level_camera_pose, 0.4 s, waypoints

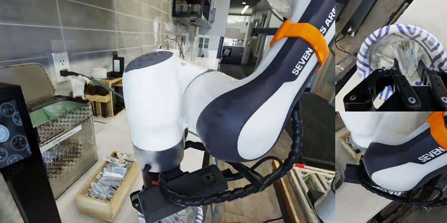R 18 373 270, 12 99 6, -91 14 -39, 36. Camera 404, 2 40 91, 100 -6 0
R505593318512599506409514461036

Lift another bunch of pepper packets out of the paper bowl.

R502579320510599505416511446000
